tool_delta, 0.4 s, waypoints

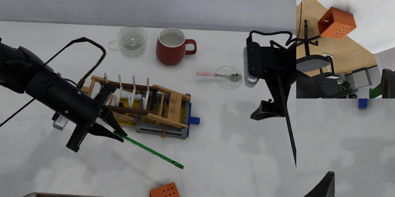R 242 529 345, -26 97 4, 13 -1 99, 99. L -59 521 245, 71 67 -23, 48 -22 85, 5. Camera 694, 0 84 54, 100 0 0

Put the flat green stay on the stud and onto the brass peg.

R500500500500500500501 L500503499502502532495
